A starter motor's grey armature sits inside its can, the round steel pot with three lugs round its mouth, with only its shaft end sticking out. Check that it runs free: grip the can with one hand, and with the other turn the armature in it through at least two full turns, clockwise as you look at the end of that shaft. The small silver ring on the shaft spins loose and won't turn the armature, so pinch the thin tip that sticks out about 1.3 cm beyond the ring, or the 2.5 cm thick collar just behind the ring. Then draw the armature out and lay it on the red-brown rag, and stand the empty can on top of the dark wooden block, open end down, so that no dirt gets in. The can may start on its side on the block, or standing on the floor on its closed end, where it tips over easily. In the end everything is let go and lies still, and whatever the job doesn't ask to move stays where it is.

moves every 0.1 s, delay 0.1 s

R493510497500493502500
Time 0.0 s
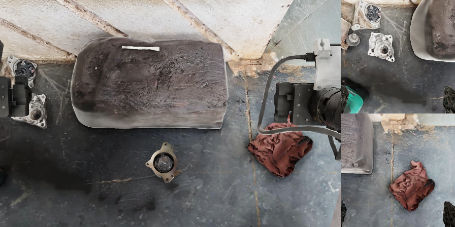C569 R565643310502587549600498500094 L427647313499589545600500501094

R485520494499485505500
R469537487502471510500
R457543483507459515500
R447547480514452518500
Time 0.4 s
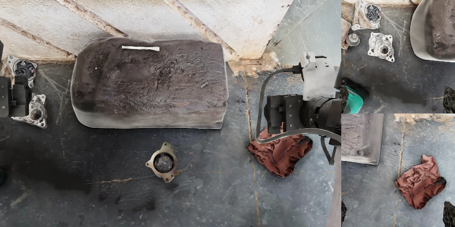C569 R560654307490590542599505513094 L427647313499589545600500501094

R441545483520448521500
R439545485526448524500
R439543487531449526500
R440542491536454527500
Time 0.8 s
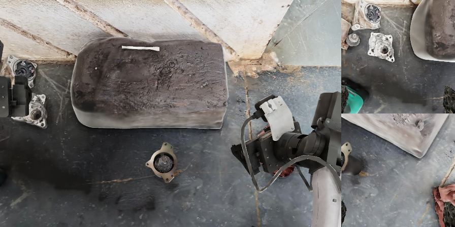C569 R545675297453581535580523555094 L427647313499589545600500501094

R441540494541459529500
R443536492544465530500
R446532490544469530500
R457517490539476526500
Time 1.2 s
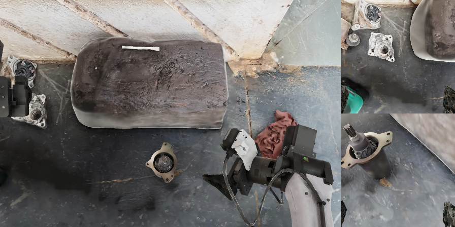C569 R528696291422555528547523585094 L427647313499589545600500501094

R468504492535482522500
R482489501527490516500
R490486503519494512500
R494485503512496509500
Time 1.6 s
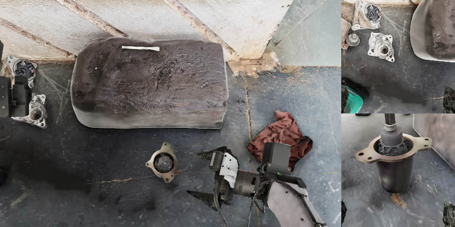C569 R520703287410535526530506595094 L427647313499589545600500501094

R495488499506497508500
R495491496503497507500
R495492495501498506500
R496494495500498505500
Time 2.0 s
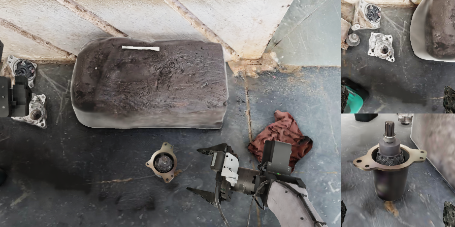C569 R519701289408530527528499596094 L427647313499589545600500501094

R497496496499499504500
R498497497
R499499498
hold
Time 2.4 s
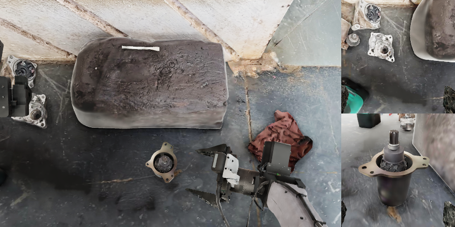C569 R518700288407526526527500596094 L427647313499589545600500501094

hold
hold
R499502502500500499500
R498504505
R495505508501499499500
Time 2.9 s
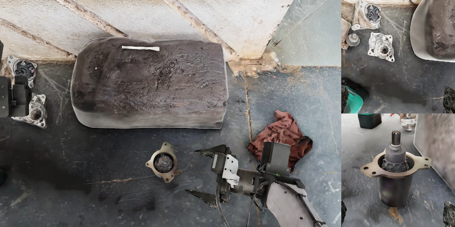C569 R518700287407526525526500597094 L427647313499589545600500501094

R494506512
R493507514
R493506516501501499500
R493505518502501498500
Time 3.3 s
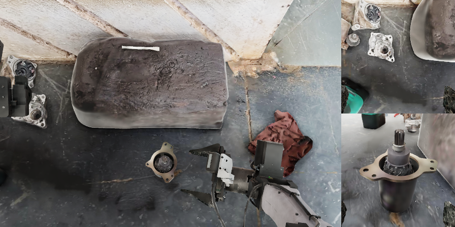C569 R515701288406525522522500597094 L427647313499589545600500501094

R492504520503501498500
R491504518503502497500
R491506516503502497500
R490506516503502497500
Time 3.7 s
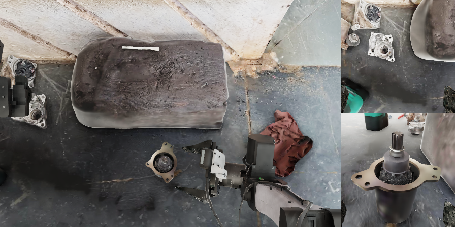C569 R511702290404523518518499598094 L427647313499589545600500501094

R489506518503502497500
R488506518503502497500
R487506518504502498500
R485509515502502498500
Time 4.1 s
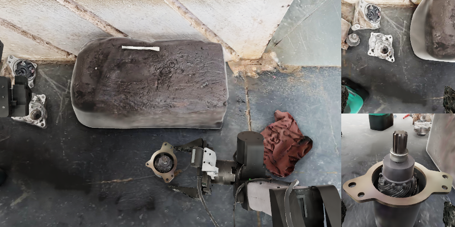C569 R506704290404523513513499599094 L427647313499589545600500501094

R483511513501501497500
R485512509500501497500
R488513508499501497500
R494509511500503497500
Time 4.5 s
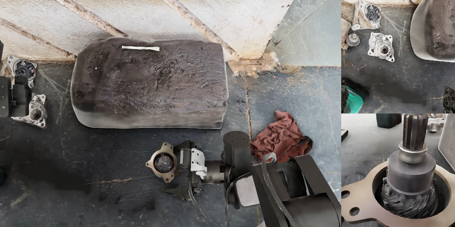C569 R500708288403524506507503600094 L427647313499589545600500501094

R497504514502504497500
R499500517504505497500
R500500517504505498500
R500500517504505498500
R500500517504505498500
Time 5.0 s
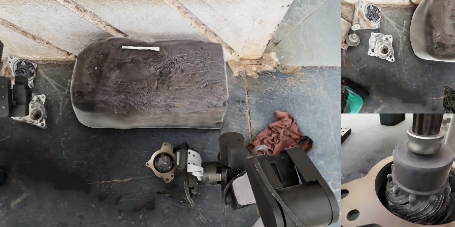C569 R499710288403525504506506600094 L427647313499589545600500501094

R500500515503505498500
R501501510502504498500
R501502505
R501501502
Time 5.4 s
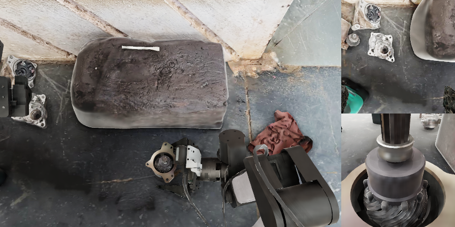C569 R499709291404526509510502600094 L427647313499589545600500501094

hold
hold
hold
R500500499500499500460
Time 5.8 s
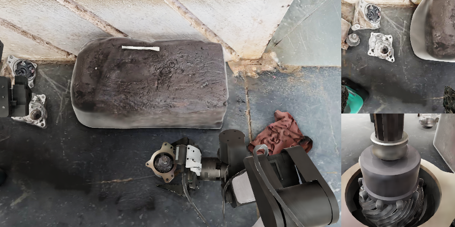C569 R499710292404527510510502599094 L427647313499589545600500501094

R500500499500499500460
R500500499500499500460
R500500498499499500460
R500500498499499500460
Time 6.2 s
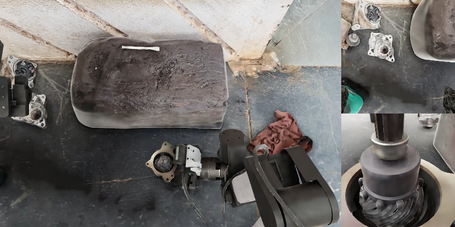C569 R499710292404527509510502599055 L427647313499589545600500501094

R499500498499499500460
R500500498500499500460
R500496497497500500490
R501492497495500499490
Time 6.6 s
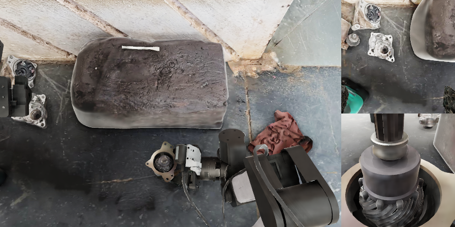C569 R499710292404527509510502599055 L427647313499589545600500501094

R501486501491507493490
R501481507488513488490
R496473513492522486490
R491466519497527486490
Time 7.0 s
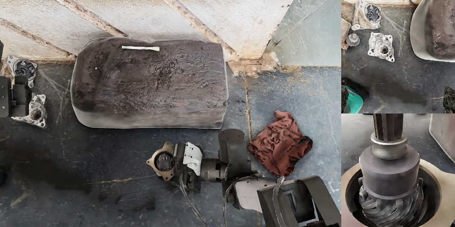C569 R501709291409539515521511597055 L427647313499589545600500501094

R492462522500534490490 L507504501499507499478
R497459527503541495490 L513507503499514497478
R499444531508543506490 L525512505499527494489
R498428534515544515490 L536515507499537491500
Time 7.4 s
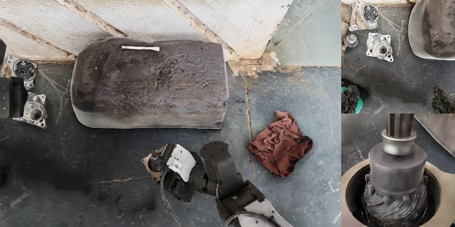C569 R499706289426558533547511588055 L428648313503589545600499495074

R497408534519543528490 L543515508502544489500
R496394534523543538490 L546512507505547487500
R497383533523541548490 L548508505510549485500
R499375531522540556490 L549503504514549484500
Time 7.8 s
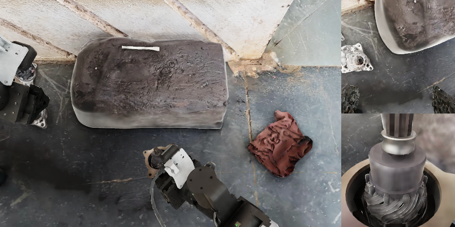C569 R499696290437553557571508570055 L438654315527588538591490459073

R500367531521538565490 L548498503518548482500
R501359529522537572490 L547494503521546480500
R500363528519535575490 L546490503525544478500
R500372526515533576490 L544487501527542476500
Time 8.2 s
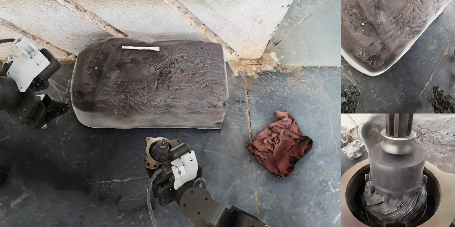C569 R497683293445532577583523550055 L450655316555578530562486423073

R497383526511530576490 L541482501531539474500
R494387526509528578490 L538478501534536472500
R487389531508525580490 L534474501536531471500
R481394534507523581490 L530471501538527470500
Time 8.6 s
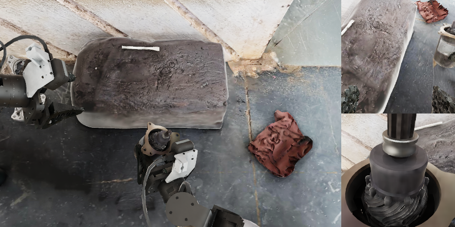C569 R492675299456516589582547532055 L461653317579556523529499404073

R477406547508521574490 L523471501534520473500
R478418556510519565490 L518473500529515475500
R491427553512516552490 L512478500520509481500
R503432547513516543490 L508483499511505486500
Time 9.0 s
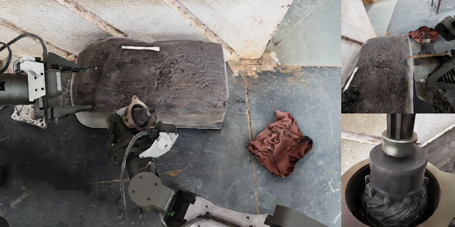C569 R480669313469505595565574517055 L466648318593532519512525404073

R510433527514512537490 L506488498505503490500
R509433513515508533490 L504491498502502492500
R508434504515505531490 L504493498500501493500
R508436502515505529490 L504493498499501493500
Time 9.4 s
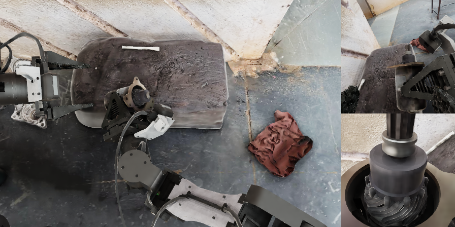C569 R479668322477503597559580512055 L467646318595526519510533406073

R508437502514505528490 L503495498498501494500
R508437502514505528490 L502496498498501496500
R508440501514504527490 L502498498497500498500
R508448499513502524490 L501498497
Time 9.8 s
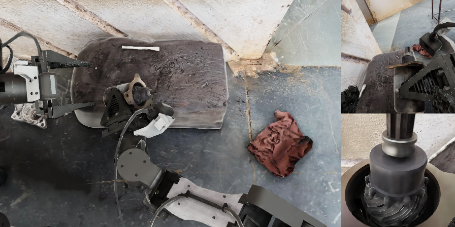C569 R479664323480499598555583512055 L468645318596521519511533406073

R508458498511501519490 L501498497
R506466497509500516490 L500499497
R505471497508499513490 L500499497
R503474497507499511490 L500499498
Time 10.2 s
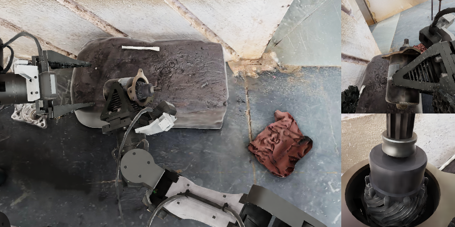C569 R481658323483492598547587515055 L468645318596521518511532406073

R502478497506499509490 L500499498
R501484498504499506490 L500499498
R500491499503499504490 L500499498
R498497499
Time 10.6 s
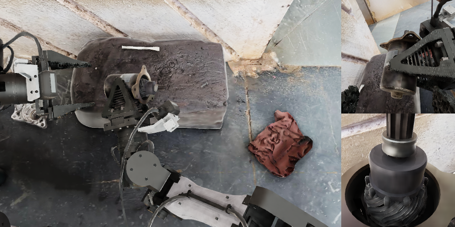C569 R482653323485486598539590519055 L468645318596521518511530405073

R498502500
R497504500
R497505500499499497490
R497505500499499497490
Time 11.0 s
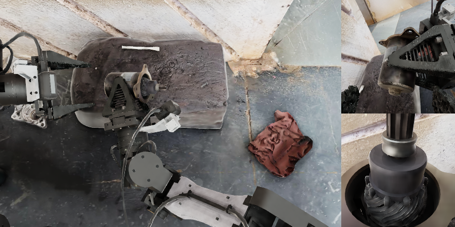C569 R482651323485484598537591520055 L468644317596521518511530405073

R497505500499499497490 L502505502502501502500
R497505500499499497490 L504509503503502504500
R497505500499499497490 L508517507507505508500
R497505500499499497490 L511523512511506512500
R497505500499499497490 L515525515512505512500
R497505500499499497490 L517527518511504511500
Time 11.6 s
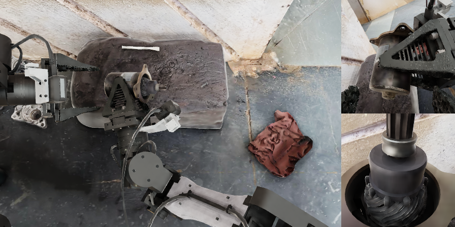C569 R482651323485484598537591520055 L472648317596525514505533406073

R497505500499499497490 L518521518509501508500
R498504500 L519513518509500506500
R498502500 L517507515507499504500
L515504514506498503500
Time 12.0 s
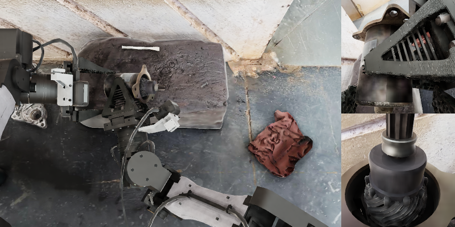C569 R482652323484486598539590519055 L478655319595531511499536407074

L508502513506498502500
L503500512506498502500
L501498511506498501500
L500498510506498501500
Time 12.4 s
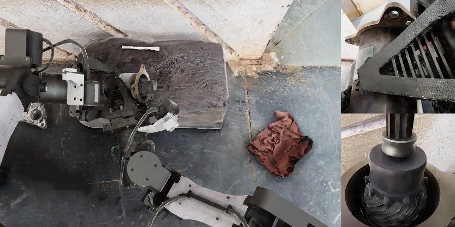C569 R481652323483486597539590520055 L481656319594532511499536407074

L500499509506499501500
L500498509507499502500
L500498507506500502500
L500498505505500501500
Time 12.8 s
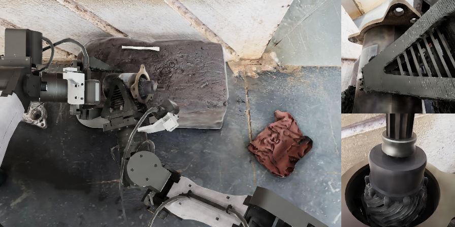C569 R481652323483486597539590520055 L481656320594532513500538407074

L500498504503500500500
L500498503
hold
hold
